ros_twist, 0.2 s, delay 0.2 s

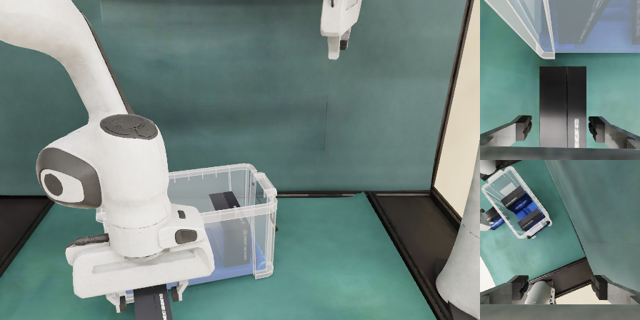R 237 -234 411, 0 -1 -100, 92 -39 1, 78. L -81 99 92, 0 0 -100, 24 -97 0, 69. Camera -594 -30 563, 91 -2 -42, -2 -100 0

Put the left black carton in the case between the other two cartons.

right_twist: {linear: {x: 0.000, y: 0.000, z: 0.000}, angular: {x: 0.00, y: 0.00, z: 0.00}}
right_gripper: {position: 0.078}
left_twist: {linear: {x: 0.002, y: 0.000, z: 0.002}, angular: {x: 0.01, y: 0.02, z: 0.00}}
left_gripper: {position: 0.064}
